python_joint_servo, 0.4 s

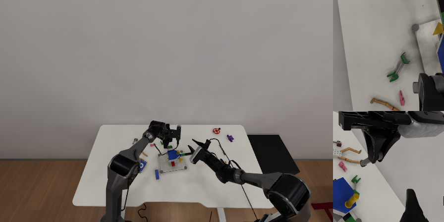R joints 36 95 -35 4 -44 -43, 365 -50 285, 81 53 -25, 56 -56 61, 35. L joints -25 117 -95 -9 51 76, 433 69 220, 24 -27 -93, -96 9 -28, 10. Camera -49 76 1019, 67 2 -75, 1 -100 -2
right.servo_j([0.630, 1.662, -0.618, 0.067, -0.770, -0.748])
right.gripper.move(0.035)
left.servo_j([-0.442, 2.045, -1.662, -0.166, 0.895, 1.335])
left.gripper.move(0.010)

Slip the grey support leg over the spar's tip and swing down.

right.servo_j([0.621, 1.705, -0.652, 0.059, -0.784, -0.753])
right.gripper.move(0.036)
left.servo_j([-0.331, 2.155, -1.855, -0.809, 0.919, 1.149])
left.gripper.move(0.000)
